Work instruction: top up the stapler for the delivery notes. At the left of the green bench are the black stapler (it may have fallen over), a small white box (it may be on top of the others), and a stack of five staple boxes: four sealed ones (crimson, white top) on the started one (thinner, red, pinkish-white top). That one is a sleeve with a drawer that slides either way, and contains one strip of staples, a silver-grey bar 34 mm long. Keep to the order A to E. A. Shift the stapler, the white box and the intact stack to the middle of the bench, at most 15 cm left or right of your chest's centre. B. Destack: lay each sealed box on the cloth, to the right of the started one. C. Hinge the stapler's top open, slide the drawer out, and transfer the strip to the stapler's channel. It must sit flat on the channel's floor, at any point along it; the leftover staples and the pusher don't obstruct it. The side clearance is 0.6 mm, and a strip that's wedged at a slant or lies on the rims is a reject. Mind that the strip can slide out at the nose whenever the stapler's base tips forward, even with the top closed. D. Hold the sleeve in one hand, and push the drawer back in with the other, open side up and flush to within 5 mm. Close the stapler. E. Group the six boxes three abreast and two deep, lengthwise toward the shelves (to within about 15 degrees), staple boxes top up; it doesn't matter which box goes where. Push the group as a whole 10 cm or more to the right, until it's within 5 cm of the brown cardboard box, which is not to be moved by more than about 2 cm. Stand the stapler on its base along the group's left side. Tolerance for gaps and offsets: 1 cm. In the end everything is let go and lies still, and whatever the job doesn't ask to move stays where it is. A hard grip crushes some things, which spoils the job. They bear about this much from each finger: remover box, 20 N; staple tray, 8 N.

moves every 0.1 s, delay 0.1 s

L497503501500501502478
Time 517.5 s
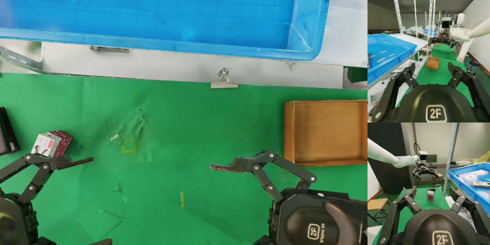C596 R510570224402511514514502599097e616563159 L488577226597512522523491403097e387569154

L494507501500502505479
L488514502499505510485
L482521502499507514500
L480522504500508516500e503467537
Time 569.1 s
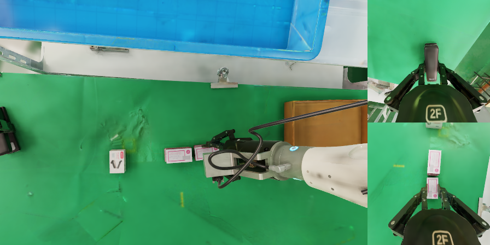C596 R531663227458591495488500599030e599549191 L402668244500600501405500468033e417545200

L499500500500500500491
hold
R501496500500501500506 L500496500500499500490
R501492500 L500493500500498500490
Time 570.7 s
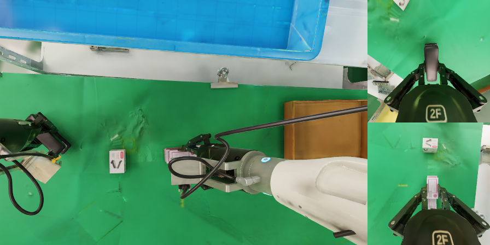C596 R513655226458591498495500600030e595544195 L434663242502600498434500425033e421529203

R497504499 L534499501500487500490
R499504499 L532498501500490499490
R499502500500500500516 L531498501500490499490e511499503
R500501500500500500516 L533498500501488499490e512499503
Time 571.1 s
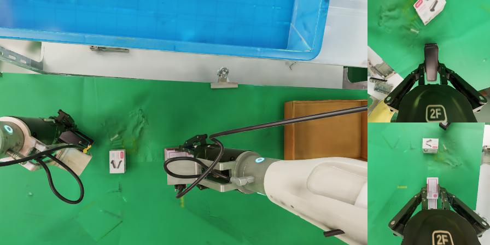C596 R512656226458591498495500600031e594545196 L445663242503600498448499415033e428527205

R500500500500500500511 L532499498500490499490
R501498500 L531498501500490499490
R502495500 L534499502501487500490
R502494500 L531499501501489500490
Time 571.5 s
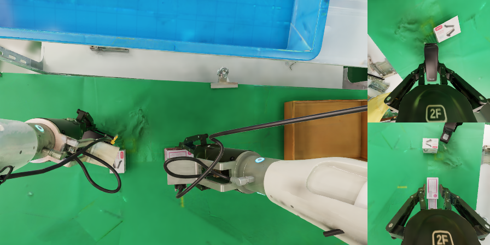C596 R512655226458591498495500600044e594545195 L460663241504600498468500405033e434527207

R507494501500500500506 L532498500500490499490e513504502
R513494501500500500506 L533498501500488499490e513507502
R513494502 L531499500500490499490
R520501502 L531501499501490499490
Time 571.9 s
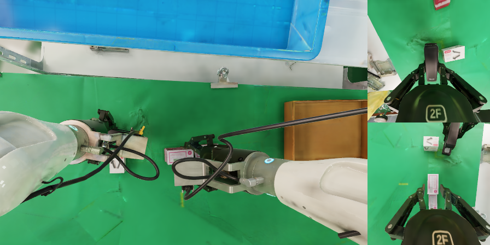C596 R516654226458591498495500600049e596544194 L472663241505600499482500402033e440529208

R527506503 L531502499501488499490
R526508501 L526502498500492499490
R519506500 L514505500500496499490
R516506500 L506507501501497499490
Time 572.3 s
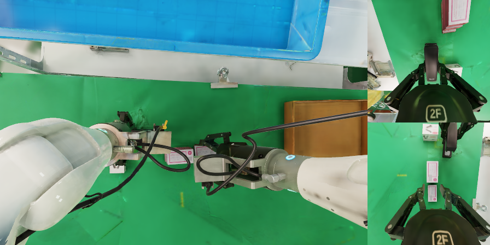C596 R526656227458591498494500600049e601545191 L484664240508600500497501400033e441539208

R516506500499502500500 L505506501501497499490
R512504501 L505504502
R509502501 L503504501501498500490
R507502500 L504503501
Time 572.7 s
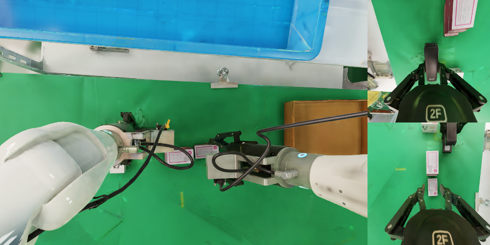C596 R532659227458591498496500600049e603546189 L485667240508600502501501400033e441542207

R506502500 L503502501
R506502500 L501502501
R506501501 L500503501
R506501500 L500504501
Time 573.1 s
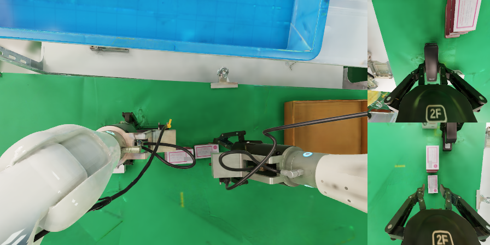C596 R535660227458591498496500600049e604546188 L486668240508600502500502400033e441544207

R503500500 L500503500
hold
hold
hold
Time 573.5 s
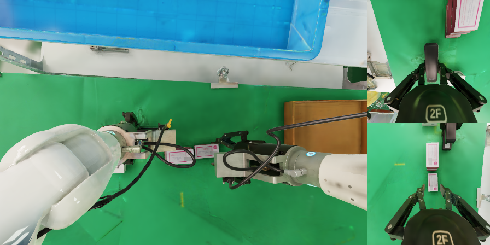C596 R535660227458591498496500600049e604547188 L486668240508600502500502400033e441545207

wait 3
R498504501500499500500 L500500500500500500514
R495508501 L500500500500500499514
R490515500500498500500 L500494501500500499511
R489519501501497500500 L500488501
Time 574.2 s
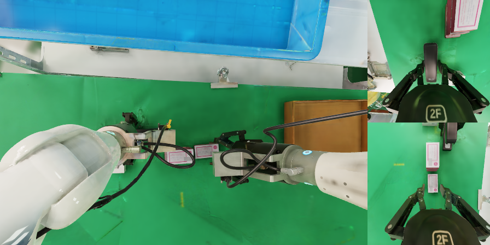C596 R534663228458591497494500600049e602548188 L486668240509600502501502400045e441544207

R492516500 L500476501
R496510500 L499467501
R498505500500500500492 L494469503500500495500
R499502500500499500492 L489475502500500491500e458496493
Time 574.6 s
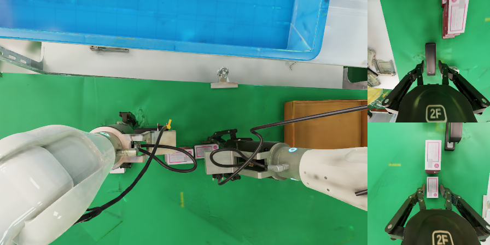C596 R532667228458591497493500600048e600551189 L486659240510599502500502400046e437540207

R500497500500500500484 L479484502500499488500e445506485
R499492499500500500484 L477489501499499485500
R500479500500500500486 L474491501498498484500
R501469501500500499492 L477490503499498483500
